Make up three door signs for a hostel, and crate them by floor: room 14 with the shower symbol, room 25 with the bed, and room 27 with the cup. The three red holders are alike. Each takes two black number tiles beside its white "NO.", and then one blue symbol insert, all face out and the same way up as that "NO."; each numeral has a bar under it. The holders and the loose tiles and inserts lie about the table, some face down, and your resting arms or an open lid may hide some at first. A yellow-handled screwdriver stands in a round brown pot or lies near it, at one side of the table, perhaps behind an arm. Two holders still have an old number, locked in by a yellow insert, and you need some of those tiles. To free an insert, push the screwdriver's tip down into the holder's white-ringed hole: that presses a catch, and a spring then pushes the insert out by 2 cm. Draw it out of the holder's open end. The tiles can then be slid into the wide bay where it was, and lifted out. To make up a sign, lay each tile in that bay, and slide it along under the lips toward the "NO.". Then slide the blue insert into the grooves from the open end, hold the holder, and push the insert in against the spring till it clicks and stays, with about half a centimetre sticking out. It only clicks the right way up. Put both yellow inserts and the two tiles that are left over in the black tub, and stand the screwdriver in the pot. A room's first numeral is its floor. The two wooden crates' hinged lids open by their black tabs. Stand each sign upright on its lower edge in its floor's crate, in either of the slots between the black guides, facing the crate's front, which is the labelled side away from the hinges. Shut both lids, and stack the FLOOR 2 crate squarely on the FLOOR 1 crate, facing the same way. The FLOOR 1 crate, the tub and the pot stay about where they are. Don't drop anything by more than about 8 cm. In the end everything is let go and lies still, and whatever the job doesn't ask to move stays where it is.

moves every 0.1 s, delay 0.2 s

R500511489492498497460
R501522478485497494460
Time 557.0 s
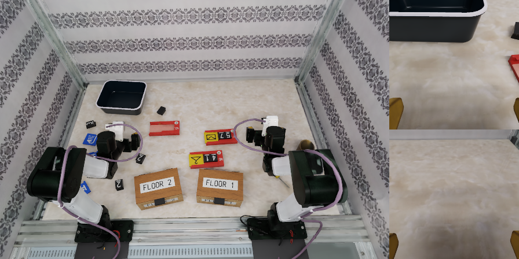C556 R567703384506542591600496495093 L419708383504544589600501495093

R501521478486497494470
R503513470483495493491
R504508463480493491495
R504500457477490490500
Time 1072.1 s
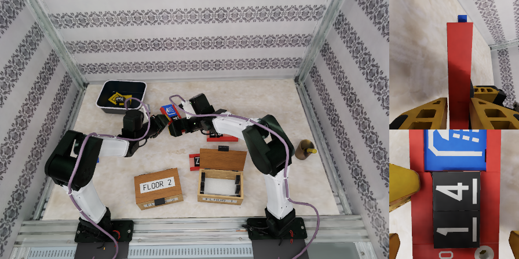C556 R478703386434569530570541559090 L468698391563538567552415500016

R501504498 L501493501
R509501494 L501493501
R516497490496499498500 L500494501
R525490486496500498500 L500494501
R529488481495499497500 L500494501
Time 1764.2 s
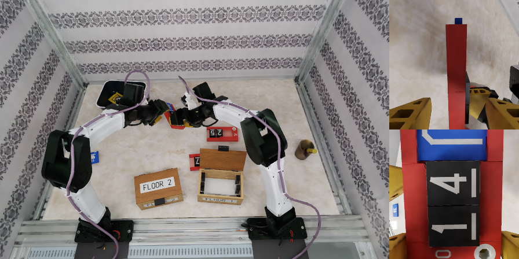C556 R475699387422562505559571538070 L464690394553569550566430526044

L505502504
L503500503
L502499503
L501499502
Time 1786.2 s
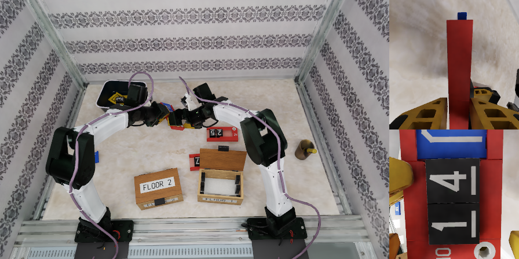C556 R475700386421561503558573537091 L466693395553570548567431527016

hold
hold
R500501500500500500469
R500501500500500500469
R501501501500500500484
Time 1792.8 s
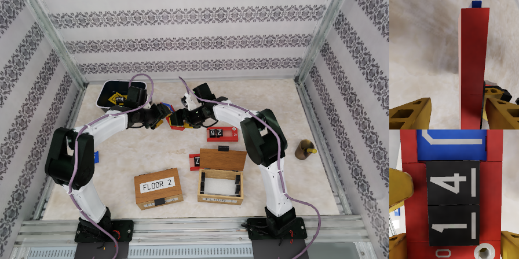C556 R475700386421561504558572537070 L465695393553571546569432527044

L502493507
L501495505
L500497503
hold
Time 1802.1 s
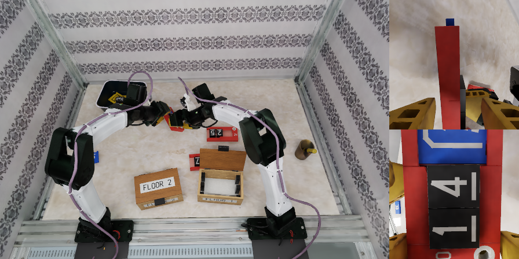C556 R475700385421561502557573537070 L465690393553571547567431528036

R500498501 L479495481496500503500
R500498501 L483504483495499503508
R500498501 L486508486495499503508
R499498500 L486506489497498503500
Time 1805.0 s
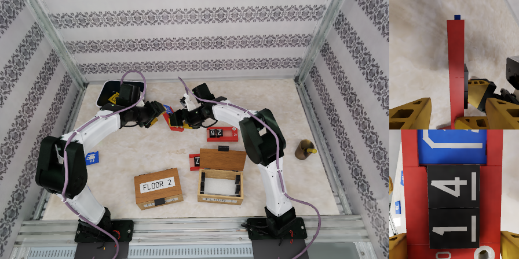C556 R474700385421561502557573537070 L461688390551571548568433528044

L505503508
L506501508
L506501507
L507503507499499499500
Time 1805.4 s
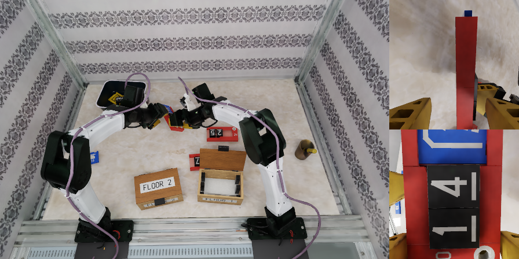C556 R474700385421561502557573537070 L463692391551572547568433529044

L506505507
L505504507
L504498508
L503494508
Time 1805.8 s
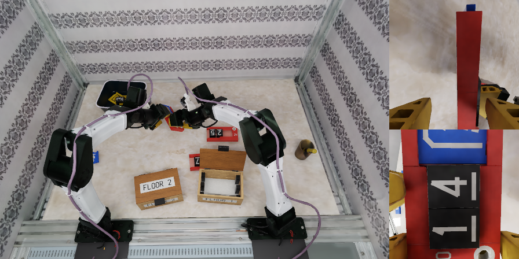C556 R474700385421561502557573537070 L465695392551573545569434530044

L502493508501498498500
L502492507501498498500
L502493507
L502493507
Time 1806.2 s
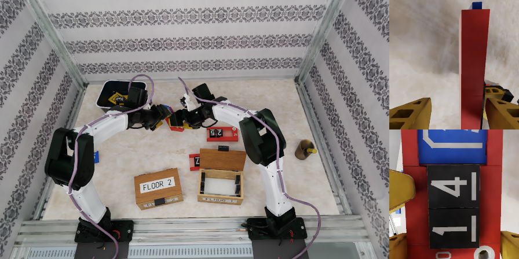C556 R475700385421561502557573537070 L465696392551573546569434530044

L502493507
L502494506
L501496503
hold
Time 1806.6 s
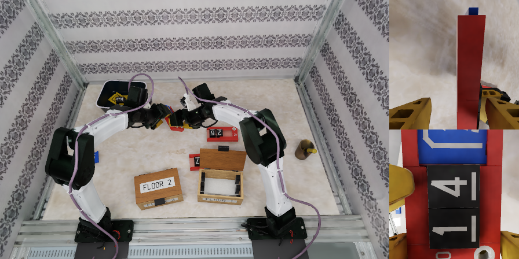C556 R475700385421561502557573537070 L465694393551572547568433530044

hold
hold
L500500500500500500464
L500500500500500500464
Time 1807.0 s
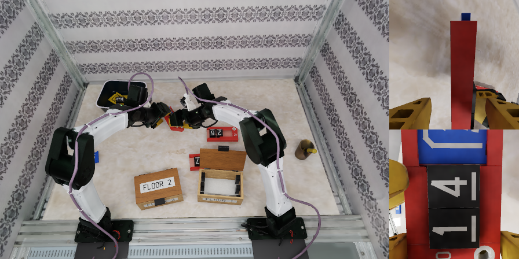C556 R475700385421561502557573537070 L465694394551572547567433530044

L500500500500500500481
L499501500500500500493
L499501500500500500493
L499501500500500500493
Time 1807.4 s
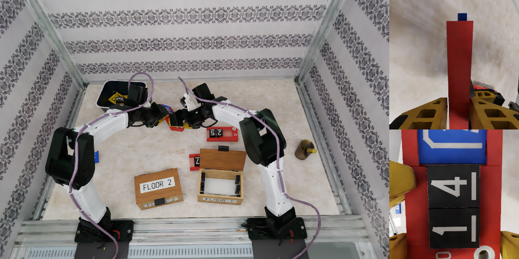C556 R475700385421561502557573537070 L466694394551572547567432530016

hold
hold
R500500501500501500522
R500500501500501500522
R500501500500501500515
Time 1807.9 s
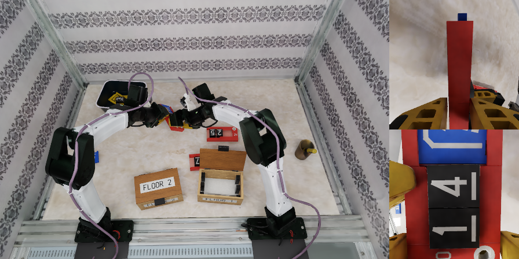C556 R474700385421561502557573538076 L465694394551572547567432530016

R501505498 L500498499
R502509497497501498500 L500497499
R502509498497501498500 L500497499
R511505496496500497500 L500497499
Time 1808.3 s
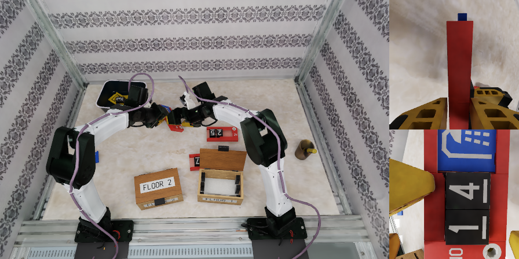C556 R474698386420559504556573540091 L465695394550573547568433531016

R519501494495499497500 L501497499
R527494492494499497500 L501497498
R532488491495499497500 L501497498
R529484491496499498500 L501497499
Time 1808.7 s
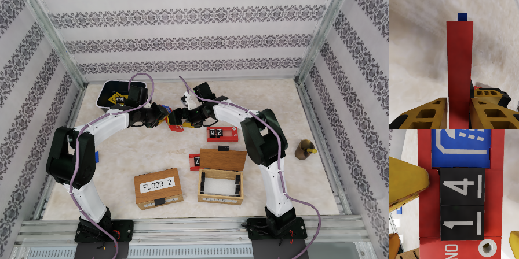C556 R477698386421561503557573538091 L465695394550573547568433531016

R522487489496498499500 L501497499
R517492489495498499500 L501497499
R514497490494499499500 L501497499
R511500491494500498500 L501497499
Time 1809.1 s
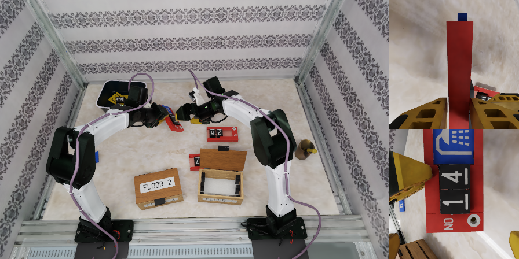C556 R484692386420560504557573538091 L465695394550573547568433531016

R505502492495499499500 L501496500
R500504491496499499500 L501496500
R497506491497498499500 L501496500
R495508492497498499500 L501496500
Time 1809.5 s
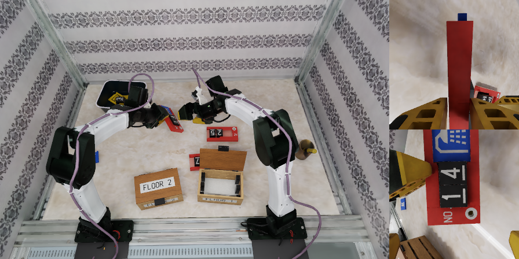C556 R486692386421561503558573536091 L465695394550573547568433531016

R493507494497499499500 L501496500
R492507494497499499500 L501497500
R493507494
R494507495
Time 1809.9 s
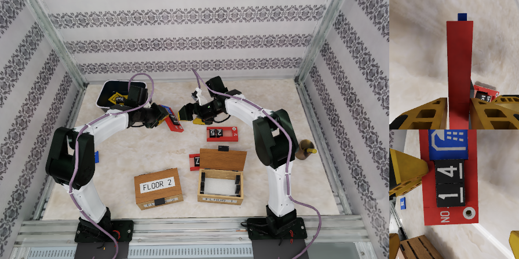C556 R486692385421561503558574535091 L465694393551572547567433531016

R496507497
R497507497
R497507497
R497507497
R497507497
R498507498
R499507499
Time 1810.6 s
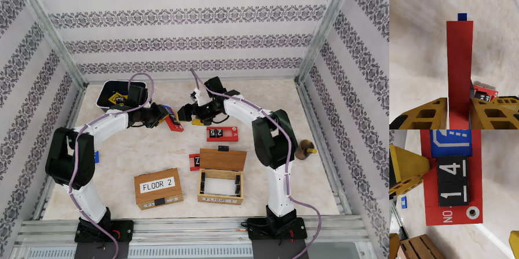C556 R485692384421561502558574535091 L465694394551572547567433530016

R500506500
R500506500
R500506500
R501506500
R500506500
R500506500
R501505500
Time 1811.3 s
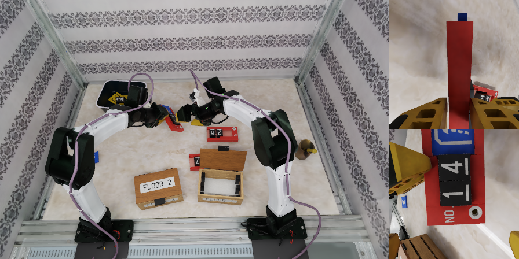C556 R484692384421561501558574535091 L465694394551572547567433530016

R500502500
hold
hold
R493503503502500501500
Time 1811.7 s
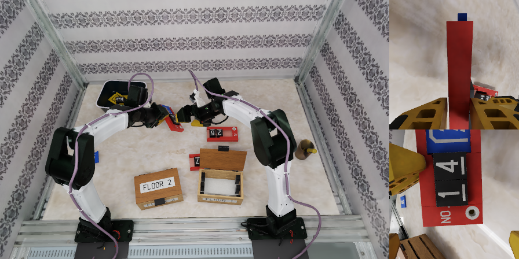C556 R484694384421561501558574534091 L465694394551572547567433530016

R486505506503499502500
R482509505503499502500
R482510505503499502500
R484505506503500502500
R487502507504500502500
R492500507503501501500
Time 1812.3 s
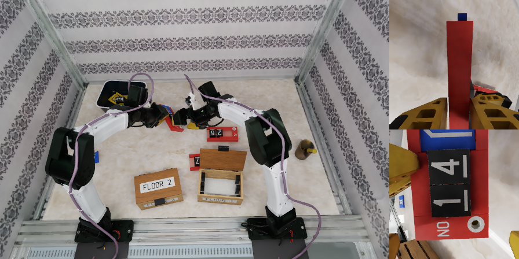C556 R479698383421561499557575535091 L465694394551572547567433530016

R493500507503501501500
R493499506503501500500
R492500505
R491501505
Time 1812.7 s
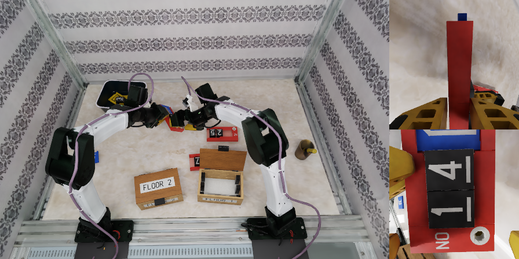C556 R477700383420561499556575535091 L465694394551572547567433530016

R493500506
R495498507
R497497507
R498496507
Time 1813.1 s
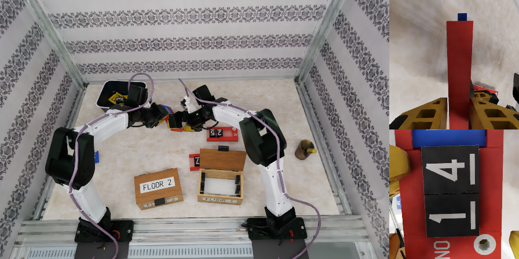C556 R475702383421561498557574535091 L465694394551572547567433530016

R498496506
R498496506
R498496506
R498496505
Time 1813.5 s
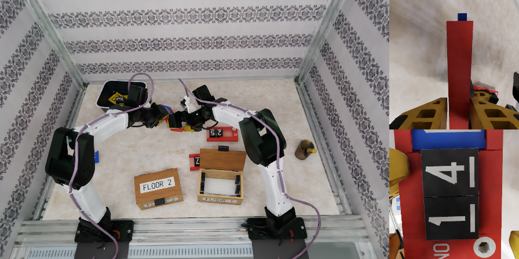C556 R475701383421561499557574536091 L465694394551572547567433530016

R499496504
R499497503
R499497503
R499497502
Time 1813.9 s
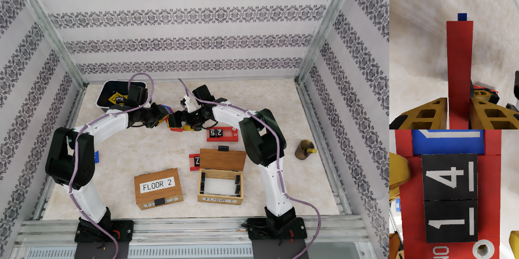C556 R475701384421561500557574536091 L465694394551572547567433530016

R499497502
R499497502
R499498501
hold
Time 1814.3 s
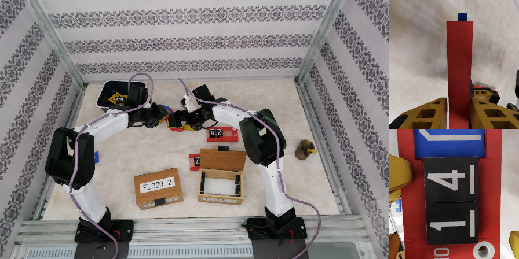C556 R474701384420561501557574537091 L465694394551572547567433530016

hold
hold
R500501499499499500469
R500501499499500500469
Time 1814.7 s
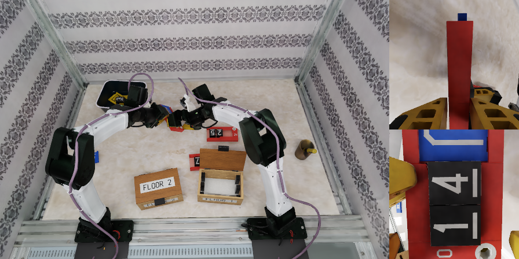C556 R474700385420560501556574537091 L465694394551572547567433530016

R501500499499500500483
R500499499499499500490
R500500499499499500490
R501500499499499500490
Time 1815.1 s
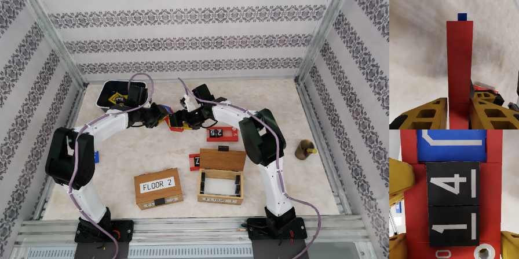C556 R474701385421561501557574537070 L465694394551572547567433531016

hold
hold
L500501500499500500522
L500501500499500500522
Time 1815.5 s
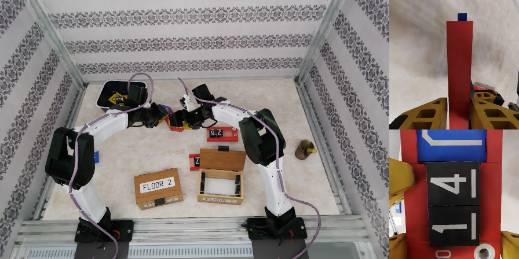C556 R474701385421561501557574537070 L465694394551572547567433531016

L500501500499500501515
R499494501 L499502499
R499491502503500502490 L499502499
R498491502503500503490 L499502499
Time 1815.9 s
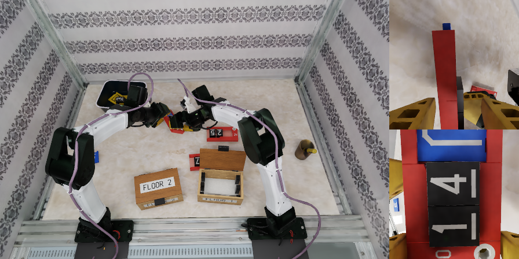C556 R475703384422562499558574535070 L465694394551571548567432530036

R498491502503500503490 L493499492497500501500
R498491502503500503490 L487496486495501502500
R498491502503500502490 L481486481496500502500
R499492502502500502490 L479480479497500502500
R499493501 L478480480
